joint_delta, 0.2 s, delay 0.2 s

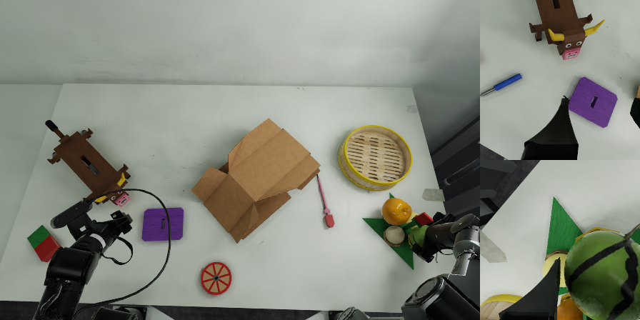R joints -47 98 -61 3 49 82, 235 -533 64, 13 -7 -99, -75 64 -15, 84. L joints -9 51 -49 15 62 -46, 222 314 211, 52 15 -84, 51 -84 16, 67. Camera 62 -21 943, 42 2 -91, 2 -100 -2

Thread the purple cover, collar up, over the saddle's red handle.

R496490485500529498499 L393573553517439481499
